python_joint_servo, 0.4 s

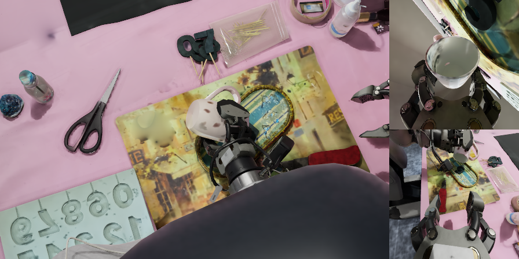R joints -26 -2 -14 -83 -76 -41 -57, 271 -354 126, 20 88 -44, 97 -23 -1, 65. L joints 42 -100 16 -70 116 -18 -87, 374 -111 84, 92 -1 -39, -30 61 -74, 81. Camera 183 12 1005, 20 -8 -98, -38 -93 0
right.servo_j([-0.454, -0.041, -0.250, -1.443, -1.328, -0.723, -0.997])
right.gripper.move(0.065)
left.servo_j([0.740, -1.749, 0.279, -1.228, 2.030, -0.320, -1.526])
left.gripper.move(0.081)

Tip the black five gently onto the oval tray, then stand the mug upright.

left.servo_j([0.724, -1.628, 0.211, -1.377, 1.999, -0.220, -1.428])
left.gripper.move(0.040)
